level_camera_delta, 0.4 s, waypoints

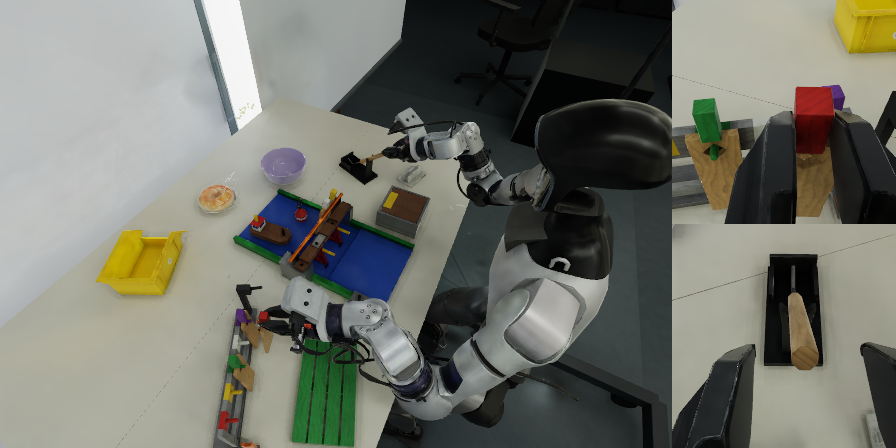R 143 549 714, -56 53 64, 75 -1 66, 42. L -110 515 232, -94 29 16, 16 0 99, 13. Camera 701, 0 77 64, 100 0 0

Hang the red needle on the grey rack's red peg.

R500500500500500500499 L497525391501483492487
